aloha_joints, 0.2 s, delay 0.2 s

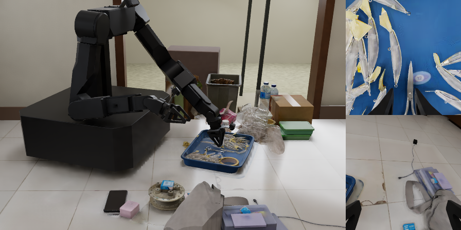R joints 5 11 4 -106 4 2 31, 438 -230 303, 94 1 -35, 11 -96 27, 99. L joints 35 -9 -56 36 50 17 -41, 501 153 40, 27 -2 -96, -10 -99 -1, 24. Camera 904 -1666 876, -32 88 -34, 94 34 0
[0.610, -0.154, -0.985, 0.632, 0.877, 0.289, -0.716, 0.24, 0.090, 0.199, 0.067, -1.847, 0.077, 0.041, 0.540, 0.99]

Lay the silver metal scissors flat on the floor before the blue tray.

[0.608, -0.146, -0.985, 0.629, 0.879, 0.289, -0.719, 0.25, 0.090, 0.199, 0.067, -1.847, 0.077, 0.041, 0.540, 0.99]
